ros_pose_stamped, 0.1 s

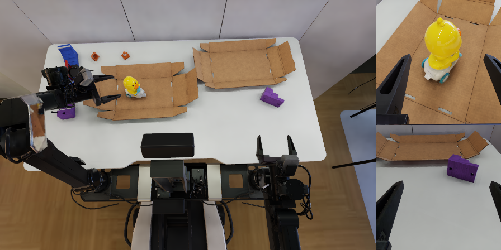R 121 -332 132, 100 -2 -3, -2 -100 0, 96. L 337 240 121, 40 -85 -35, -91 -42 -2, 82. Camera -48 -36 820, 31 0 -95, -1 -100 0
right_pose: {position: {x: 0.1213, y: -0.3320, z: 0.1323}, orientation: {x: 0.719, y: -0.007, z: 0.695, w: 0.006}}
right_gripper: {position: 0.0962}
left_pose: {position: {x: 0.3375, y: 0.2396, z: 0.1210}, orientation: {x: 0.688, y: -0.447, z: 0.488, w: 0.299}}
left_gripper: {position: 0.0818}

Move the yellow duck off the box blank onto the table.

left_pose: {position: {x: 0.3409, y: 0.2384, z: 0.1167}, orientation: {x: 0.687, y: -0.446, z: 0.484, w: 0.309}}
